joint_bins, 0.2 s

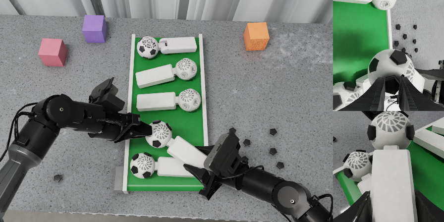R joints 32 61 -39 60 25 -63, 214 -53 133, 43 75 -50, 85 -53 -6, 44. L joints -21 83 -73 -48 63 -10, 264 65 175, 14 -75 -65, -5 -66 75, 18. Camera -1 0 850, 42 2 -91, 3 -100 -1

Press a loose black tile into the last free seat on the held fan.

128 128 128 128 128 128 0 127 128 128 128 127 128 32
